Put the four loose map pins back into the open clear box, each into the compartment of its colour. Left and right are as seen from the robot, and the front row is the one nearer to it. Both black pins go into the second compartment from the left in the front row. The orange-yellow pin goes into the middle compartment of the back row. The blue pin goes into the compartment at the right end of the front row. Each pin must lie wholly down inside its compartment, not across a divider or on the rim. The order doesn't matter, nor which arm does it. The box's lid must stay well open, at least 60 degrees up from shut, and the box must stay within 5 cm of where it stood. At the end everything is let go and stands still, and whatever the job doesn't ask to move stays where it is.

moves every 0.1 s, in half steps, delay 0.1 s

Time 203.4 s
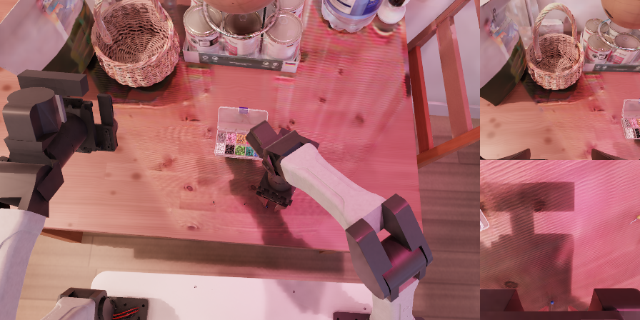C572 R517730296505600497589494455024 L430672326507563578600500491074

R488502501502502506500
R490498501
R490496499
R492496496
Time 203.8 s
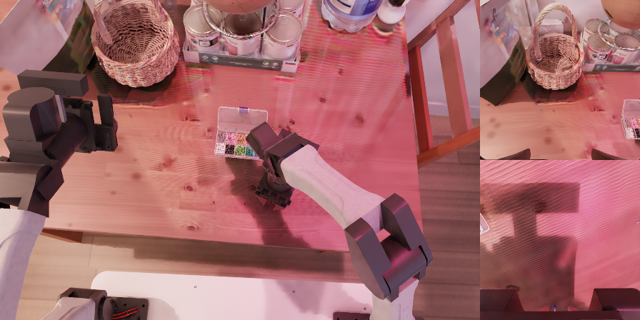C572 R516731297504600499588496453024 L430672326507563578600500491074

R492498496
R494496494
R492502496
R494508494
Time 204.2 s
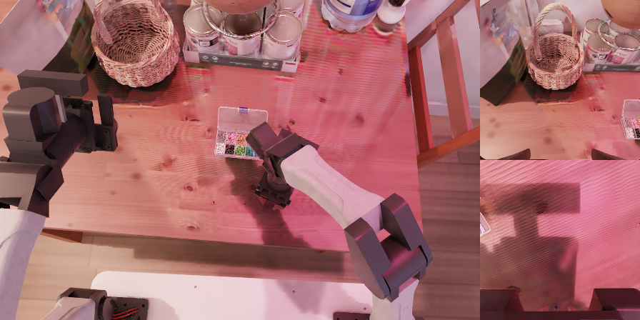C572 R516731297503600499588497453024 L430672326507563578600500491074

R494508494
R494506494
R494502494
R492502496
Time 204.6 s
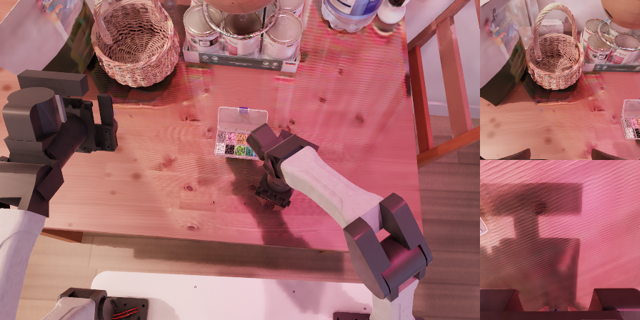C572 R516733297503600499588497453024 L430672326507563578600500491074

R494500494
R494500494
R494500494
R496500494
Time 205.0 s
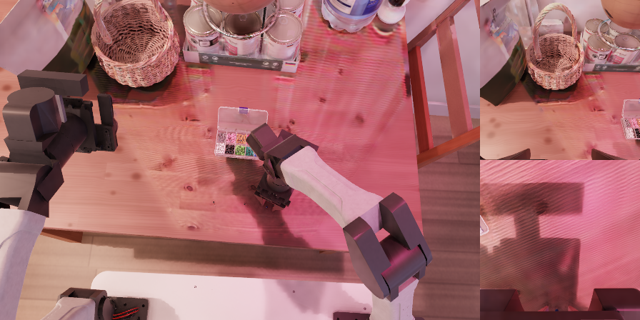C572 R516733297502600499588497453024 L430672326507563578600500491074

R498500496
hold
hold
hold
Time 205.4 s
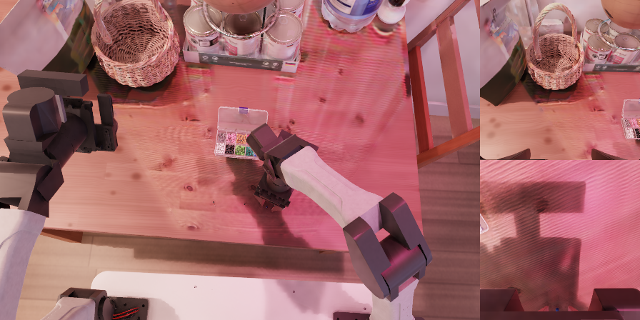C572 R515733296502600499588498453024 L430672326507563578600500491074

R498500496
R498498494
R498504496
R498510498
R500508500
R500506502
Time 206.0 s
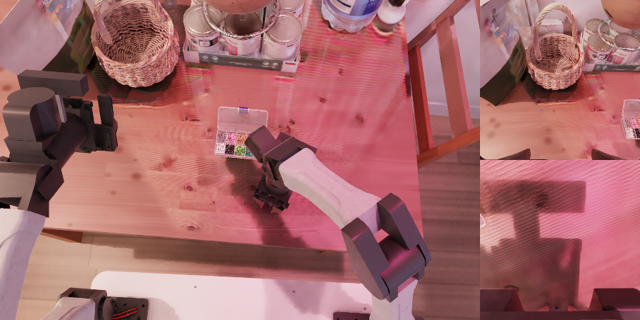C572 R515733295502600498589497454024 L430672326507563578600500491074

R500504502500500500476
R500504502500500500476
R502504500500500500488
R504504498
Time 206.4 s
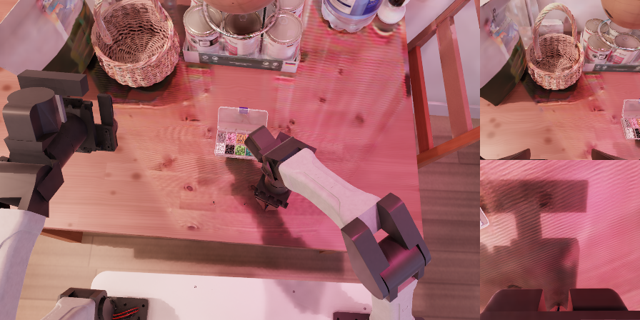C572 R514733296501600499588499453002 L430672326507563578600500491074

R504504500
R504504500
R503468510508500496499
R501434522516500493499
R500414542529502486499
R494396564543502485499
R489398583553502485499
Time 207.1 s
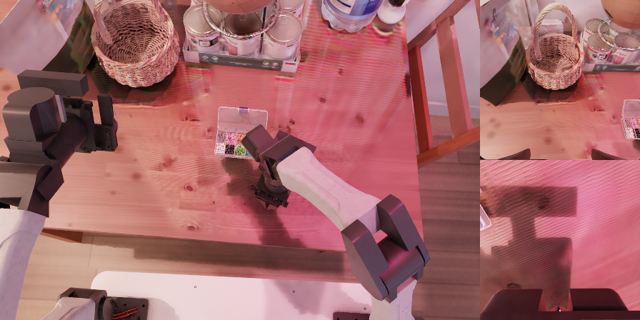C572 R515731297507600502589495454002 L430672326507563578600500491074

R491406587557504483499
R497420588557504481499
R499428588555504479499
R497434592557504479499
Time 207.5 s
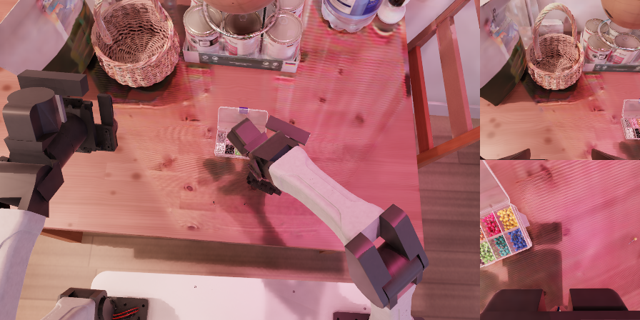C572 R513723307516596524589496454002 L430672326507563578600500491074

R494438599559506480499
R494450599557506479499
R494460597555506479499
R494466595555506479499
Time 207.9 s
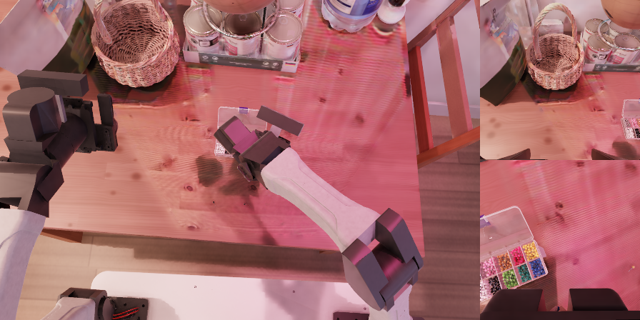C572 R513718318527585545588497453002 L430672326507563578600500491074

R491466591555504479499
R491468581551504481499
R490472569547502483499
R493486549533502488499
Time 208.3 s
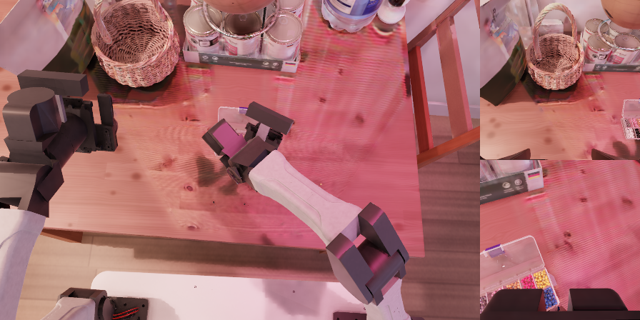C572 R512719328537570561587497451002 L430672326507563578600500491074

R498498532522500493499
R501510520512500493499
R503514514506500494499
R501510512506500496499
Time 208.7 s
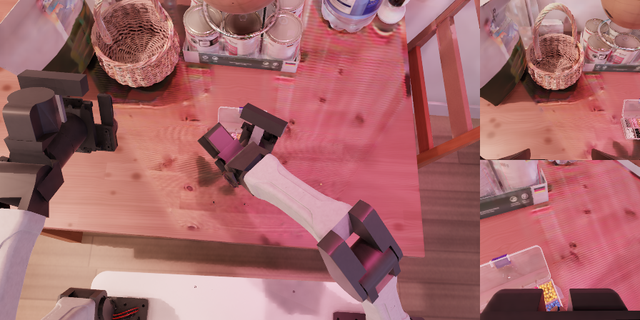C572 R512721331540563567587498451002 L430672326507563578600500491074

R499500510
R499492510
R497486510
R499488510
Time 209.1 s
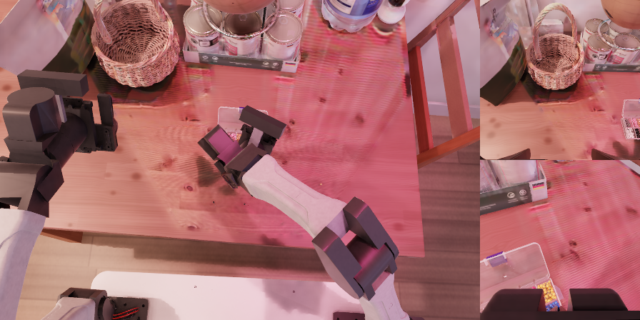C572 R512723332540562567587497451002 L430672326507563578600500491074

R498488508
R498490508
R498492506
R498498504
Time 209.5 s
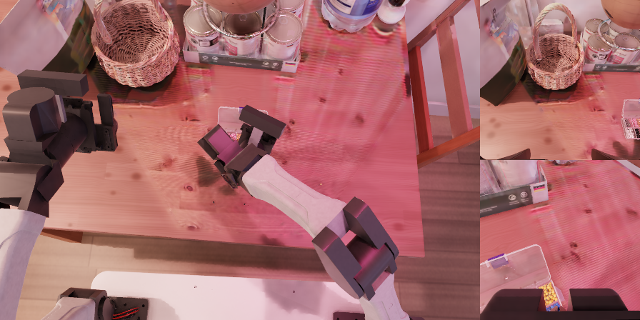C572 R512723332540562568587497451002 L430672326507563578600500491074

R498504504
R498512502
R500514502
R500510502
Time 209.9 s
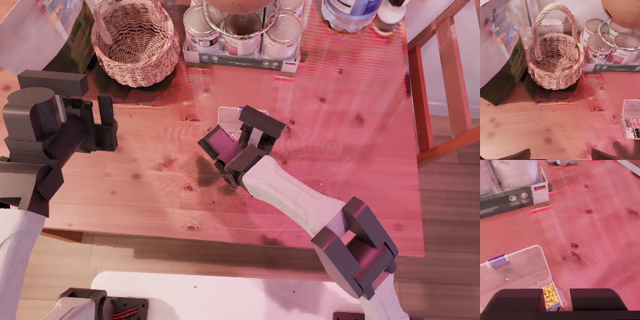C572 R512724332540561568587498451002 L430672326507563578600500491074

hold
R498496502
R498496502
R498496502
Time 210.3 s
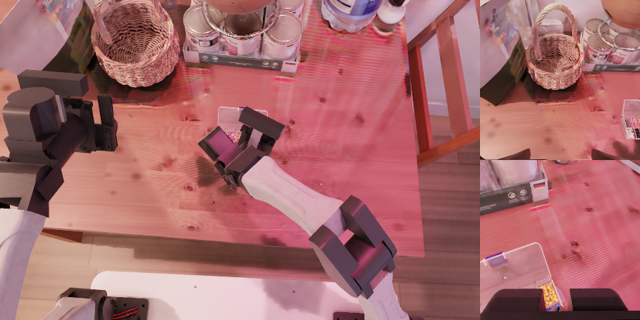C572 R512725332540561568587497451002 L430672326507563578600500491074

R498496500
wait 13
R500498502500500500514
R500498502500500500510
R500498502500500500509
R500498502500500500495
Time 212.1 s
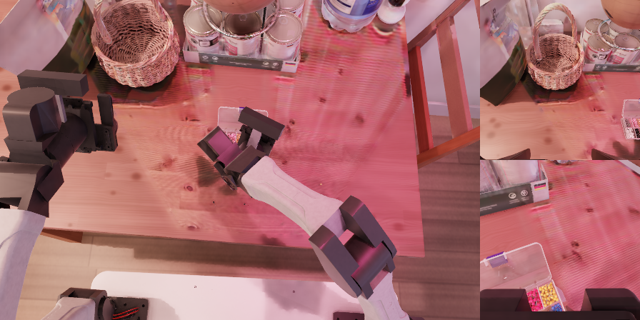C572 R512725332541561568587497451012 L430672326507563578600500491074

hold
hold
hold
hold
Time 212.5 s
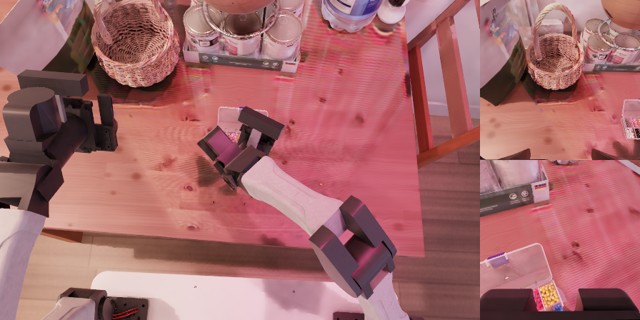C572 R512725333540561569587497451011 L430672326507563578600500491074

R500474502502500502500
R498450502504500506500
R496446500500486508500
R494444496497472510500
R491450486489460515500
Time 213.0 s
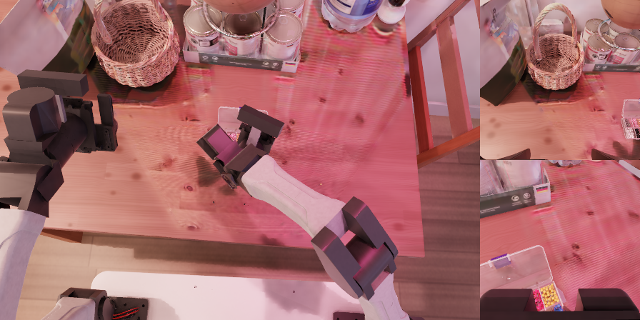C572 R512722332539561569589496454011 L430672326507563578600500491074

R485462481483454517500
R481478475477452517500
R476490467471450516500
R473496455467450514500
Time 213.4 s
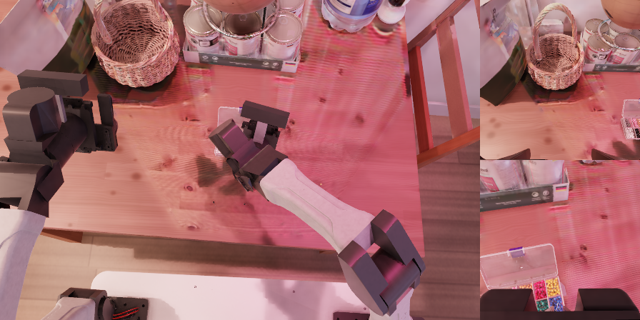C572 R511716330522568569596498472011 L430672326507563578600500491074

R473498448465450512500
R478500439463452510506
R482500435460454506506
R484500433458456504506
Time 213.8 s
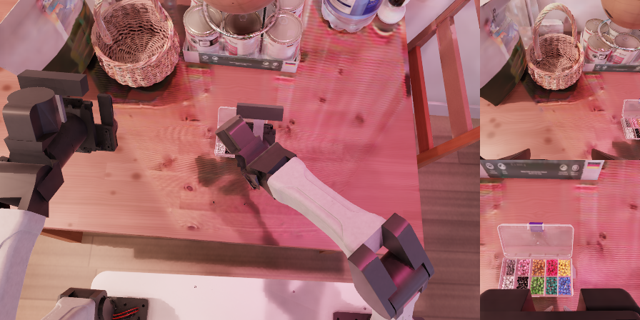C572 R507717324505580560600499494015 L430672326507563578600500491074

R482494435460456504500
R480496437460456502500
R482506435460456498500
R486516433458456494505
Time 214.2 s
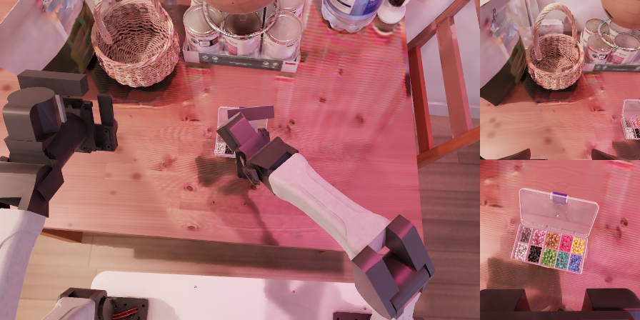C572 R505716316494589545599500514017 L430672326507563578600500491074

R490528430457456488505
R492534430457456486500
R490532428459454484500
R490528432461452484500
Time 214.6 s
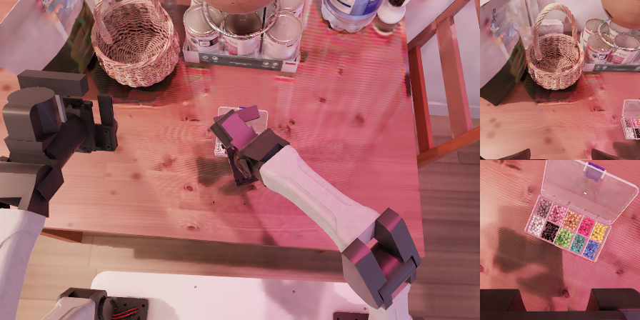C572 R503718310491596527594499533022 L430672326507563578600500491074

R492526436463452484500
R497524444467452484500
R499526450471450484500
R502522462477454487500
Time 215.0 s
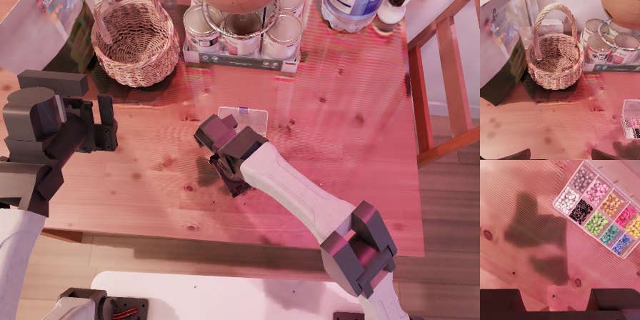C572 R501721303495599511584498554022 L430672326507563578600500491074

R502520470481458489500
R505528478486472493500
R503534484488482495500
R503538488490492497500
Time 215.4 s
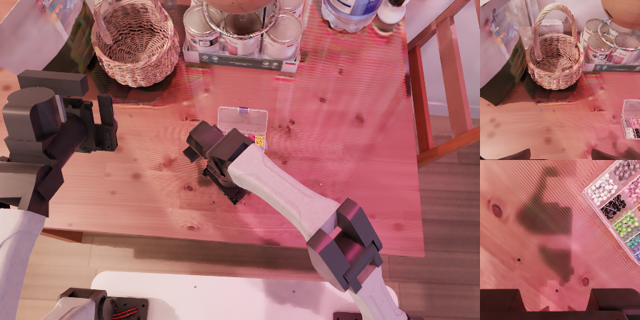C572 R501724300500600504572497569022 L430672326507563578600500491074

R503538488492496496500
R501536488492498498500
R501534488494498498500
R499532488494498500500
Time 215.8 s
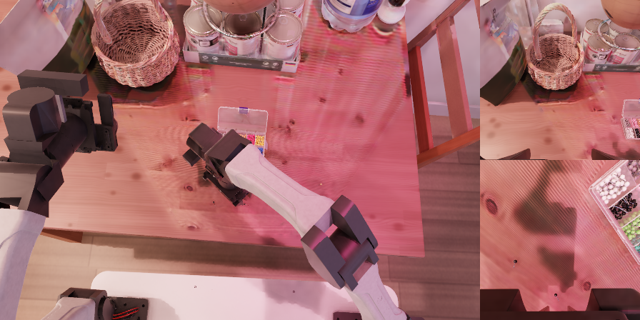C572 R502727300501600502571497571022 L430672326507563578600500491074

R499530488494500500500
R499528488494500500500
R499526488494500500500
R499532488494500500500
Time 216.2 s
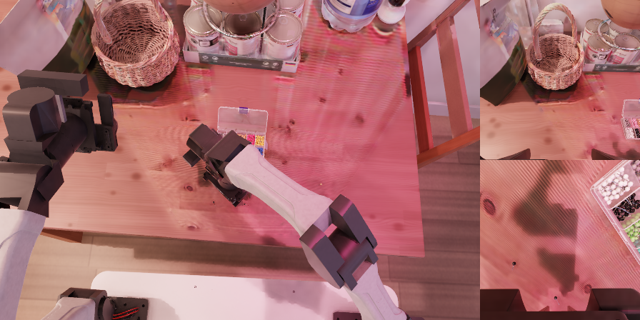C572 R502728300501600502570497571022 L430672326507563578600500491074

R501536486492500500500
R501536486492500500500
R501532488494500500500
R499526488
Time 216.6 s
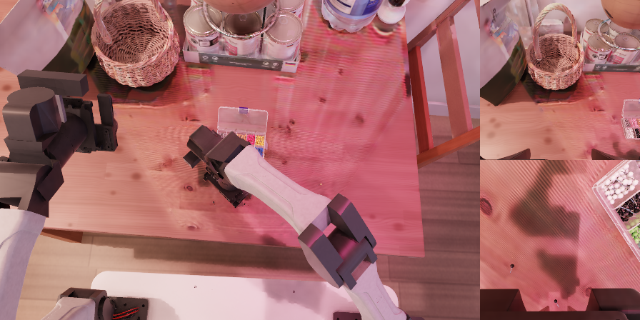C572 R502730300502600502570497571022 L430672326507563578600500491074

R499522490
R499522488
R499520488494500500500
R499518490
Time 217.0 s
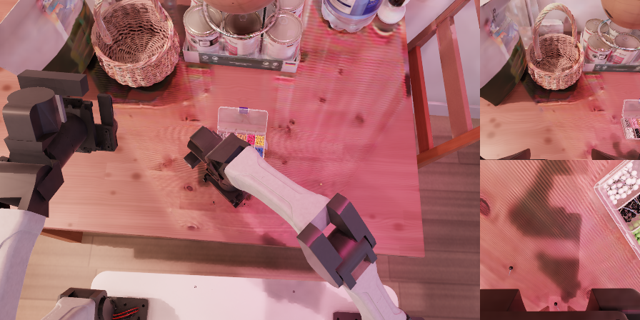C572 R502731299502600501570498571022 L430672326507563578600500491074

R498512494
R498506496
hold
hold
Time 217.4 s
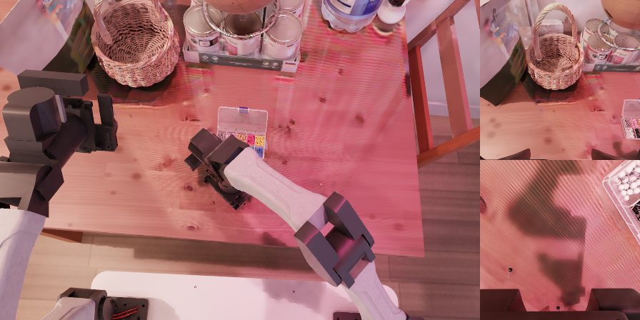C572 R502733299502600499570499571022 L430672326507563578600500491074

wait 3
R502504500
R502508500
R502508500
R500506500
R500504502500500500478
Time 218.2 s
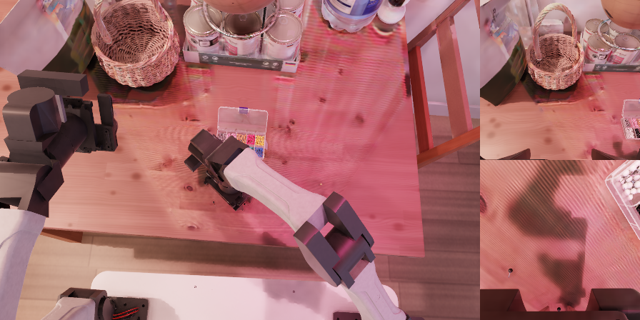C572 R502733298501600499570499571022 L430672326507563578600500491074

R500504502500500500478
R500506500500500500491
R498504498
R498504498
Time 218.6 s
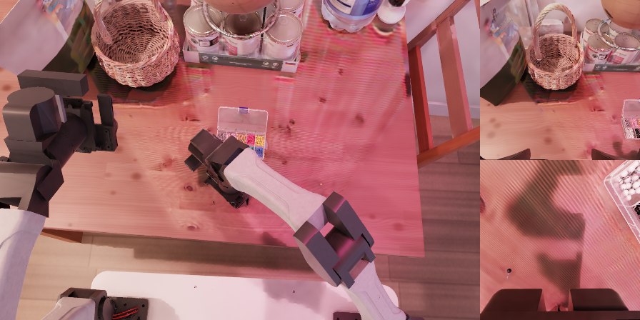C572 R502733299502600500570499571002 L430672326507563578600500491074

R498504498
R496474506498508502499
R493442514496518504499
R492424527494532508499
R490414537493544510499
R500424542488554509499
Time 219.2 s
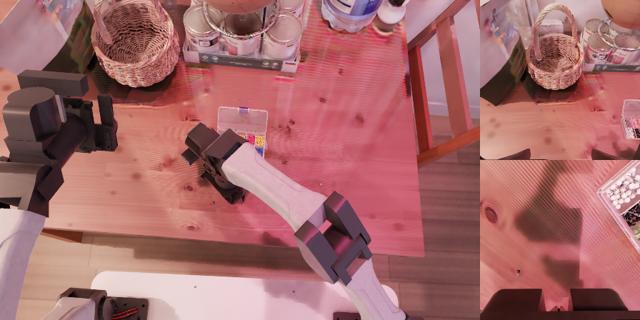C572 R499728301498600498575503566002 L430672326507563578600500491074

R508442540482558505499
R511460523480550503499
R511468511482540505499
R508468506486534507499
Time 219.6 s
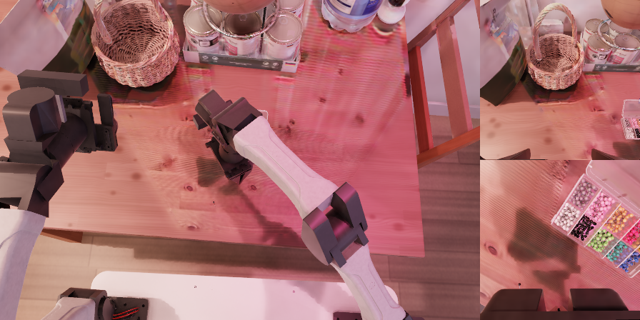C572 R498722309491599495589510545002 L430672326507563578600500491074

R501464512490530509499
R495464522495530510499
R494466528497530512499
R502470528495530512499
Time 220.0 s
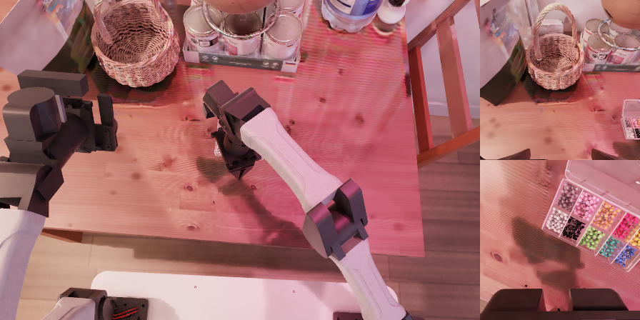C572 R497719311485599492593516532002 L430672326507563578600500491074

R504472530495530512499
R502472532497530514499
R498472530497528514499
R494472532499528516499
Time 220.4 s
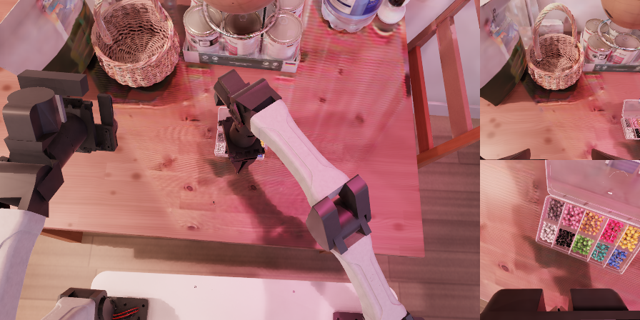C572 R497718315478597492596523518002 L430672326507563578600500491074

R490472537501528516499
R489472549499536520499
R487470559497544524499
R488472565496552526499
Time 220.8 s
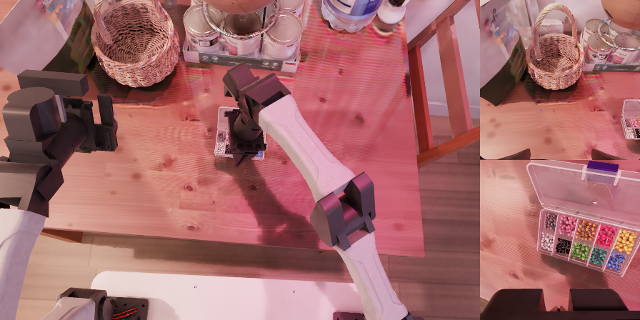C572 R495717319470595492595530504002 L430672326507563578600500491074

R488472565493554524499
R487476559489556521499
R487480551487556517499
R488486543485558513499
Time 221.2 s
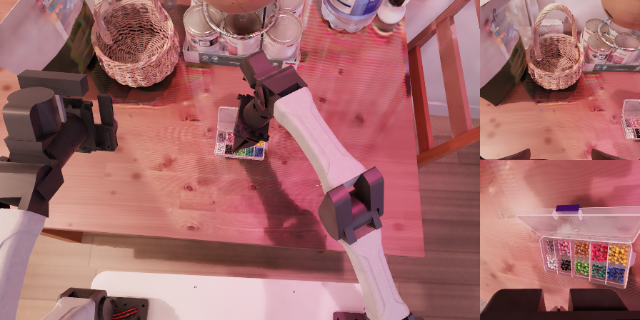C572 R494715328459591498589540479002 L430672326507563578600500491074

R490492537483558509499
R496490528486554507499
R496474526494550506499
R499478524500536506499
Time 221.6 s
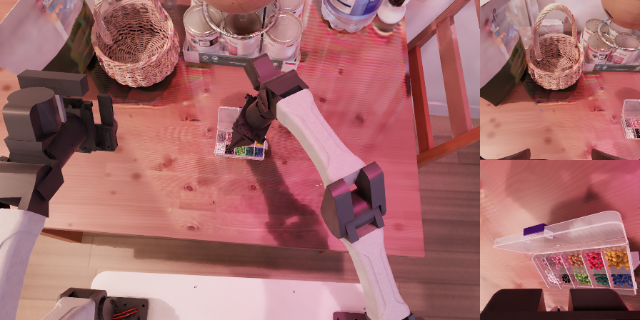C572 R492721330457590498580537453002 L430672326507563578600500491074

R500470528506524506499
R500466532512516505499
R504468528512510503499
R507474522508508502499
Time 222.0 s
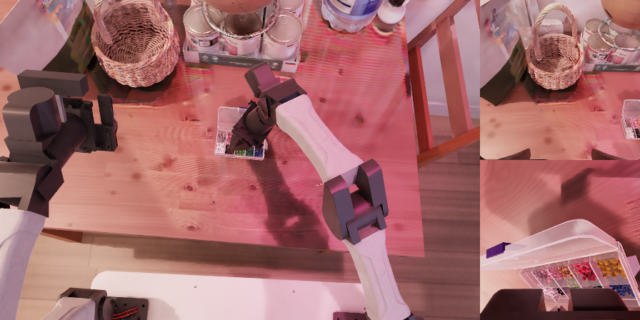C572 R492726331457590498575535443002 L430672326507563578600500491074

R509472519508506502499
R509472519508506502499
R509472517508506500499
R509472514506506500499
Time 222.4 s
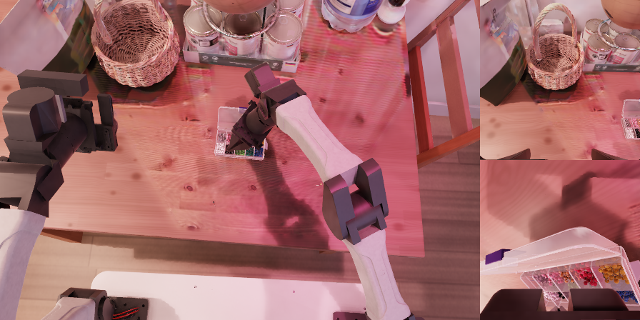C572 R491726331456590500574535443002 L430672326507563578600500491074

R509472514506504500499
R511474513506504500499
R511474513506504500499
R509480512506504500499
R507486510506504500499
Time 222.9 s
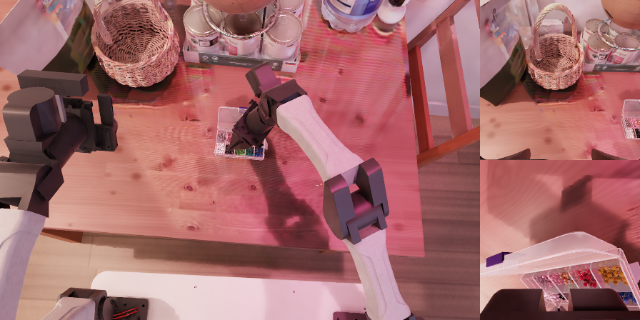C572 R492726332456590500573536442002 L430672326507563578600500491074

R504494506506502500499
R500492504
R498486506506500502499
R500482506506500502499
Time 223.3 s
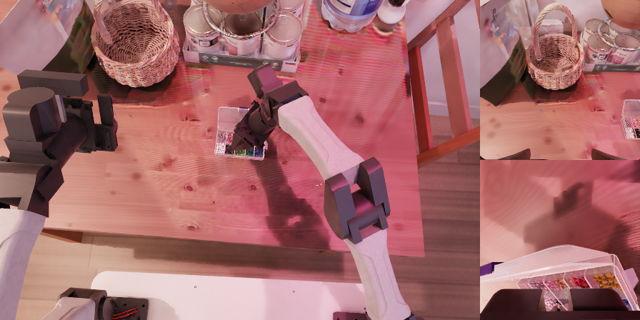C572 R493728332457590501573535441002 L430671326507563578600500491074

R500484506
R500482504
R500482504
R500482504
R500484504
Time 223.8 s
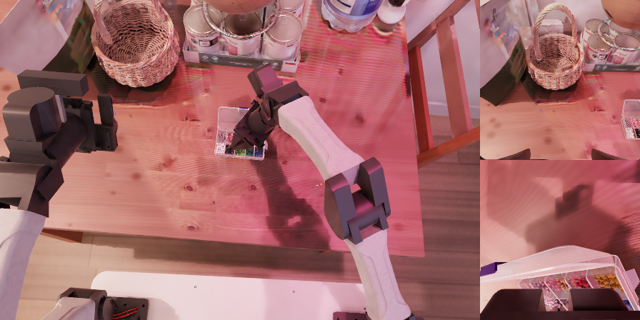C572 R493727333457590501573536442002 L430671326507563578600500491074

R500490502
hold
R500504500
R502506498
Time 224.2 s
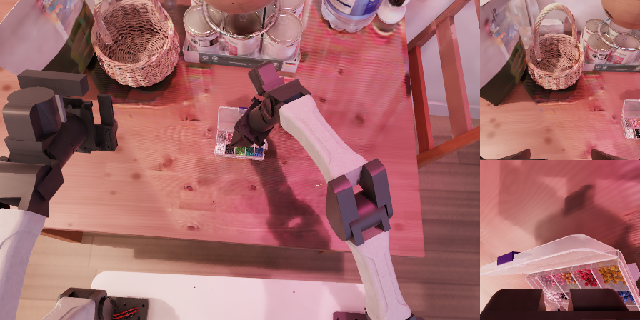C572 R492725333456590503572538442002 L430671326507563578600500491074

R502506498
R500506498
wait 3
R500502500500500500514
R500502500500500500509
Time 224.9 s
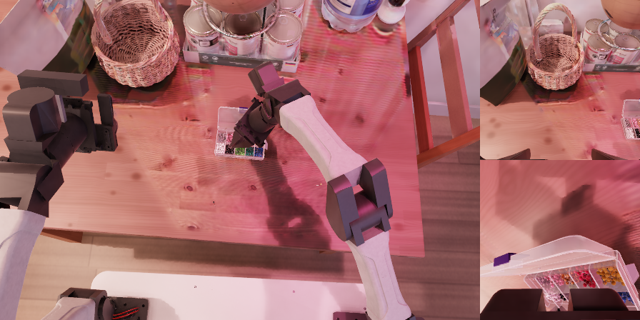C572 R493725333456590503572537442002 L430671326507563578600500491074

R500502500500500500508
R500502500500500498495
R500502500500500498505
hold
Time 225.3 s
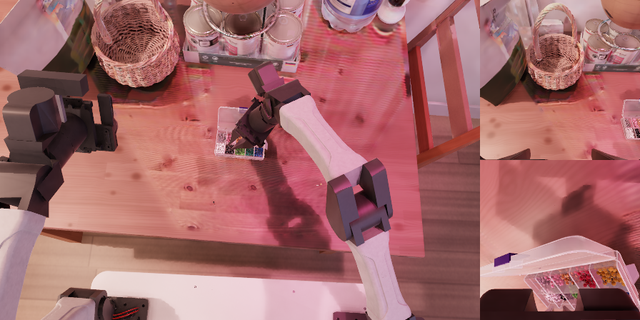C572 R493726333456590503573537442011 L430671326507563578600500491074

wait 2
R498474502502500502500
R496446504506500504500
R493438490506488496500
R488434475505474490500
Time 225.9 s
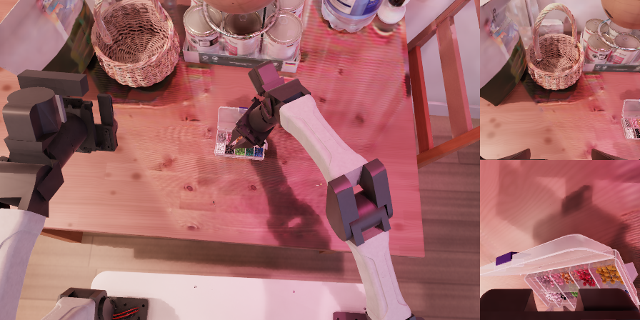C572 R493724333457590503573537442011 L430671326507563578600500491074

R483446449505466480500
R477484415498460470500
R479534383488462459508
R485552377487464455508
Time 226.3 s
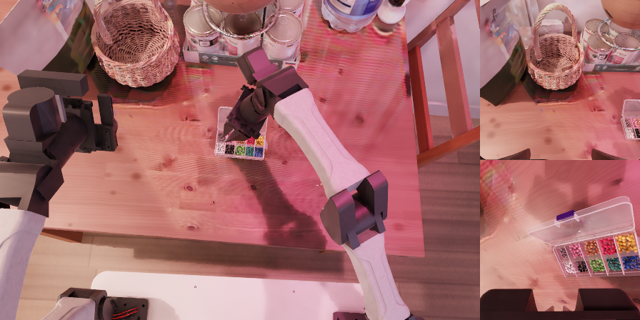C572 R488711330461592507582538457012 L430671326507563578600500491074

R497548410490474465500
R501544422496478466500
R500536424500478466500
R503526442502482472500
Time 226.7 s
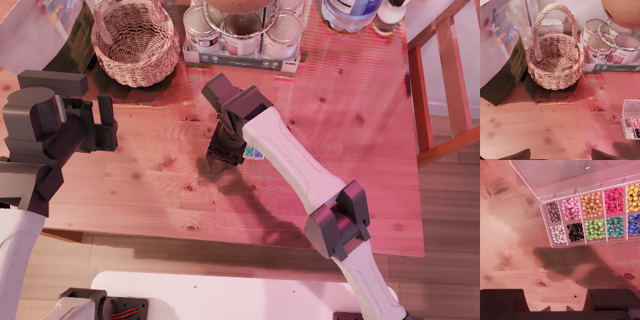C572 R484716314477597498593521469019 L430671326507563578600500491074

R492518436506478472507
R488520431508474471507
R495518444505478478500
R499518456505478480500
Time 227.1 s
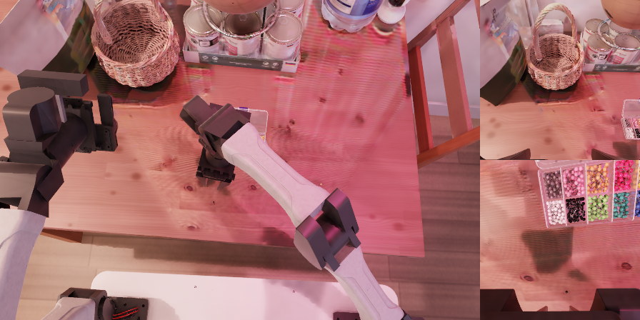C572 R482720305490600499598509481026 L430671326507563578600500491074

R504516472505478484500
R511532485503484486500
R514542491499490488500
R514552491495494488500
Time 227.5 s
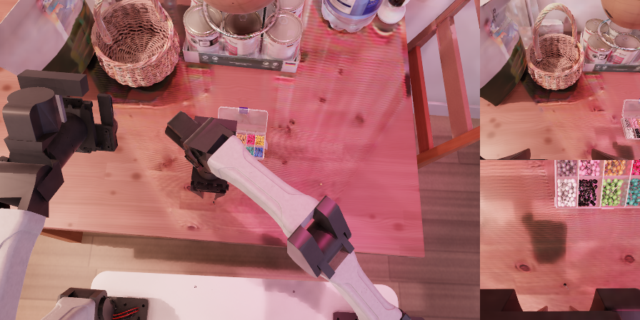C572 R481722300497600502599503490026 L430671326507563578600500491074

R508552492495496490500
R504552494496496492500
R504554492494496492500
R503552490492496492500
